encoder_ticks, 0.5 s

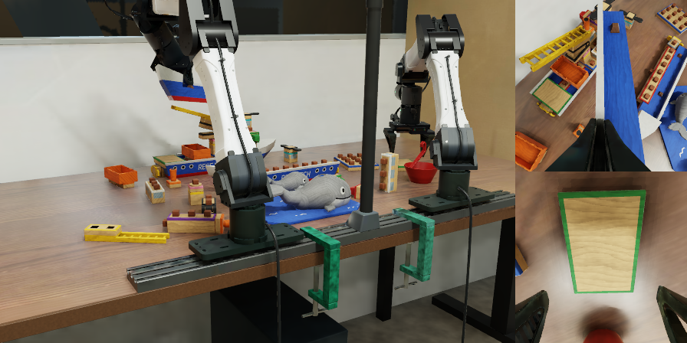R joints -31 126 96 -61 0 -4, 360 -460 50, 0 0 -100, -44 -90 0, 88. L joints 1 117 121 -66 36 46, 482 166 273, 40 -58 -71, -81 -58 2, 7. Camera -784 651 379, 86 -46 -24, -47 -88 0
1698,3482,3146,1357,2045,2001,88,2056,3381,3429,1297,2463,2572,7

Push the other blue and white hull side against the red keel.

1698,3482,3146,1357,2045,2001,87,1992,3461,3466,1340,2535,2631,0
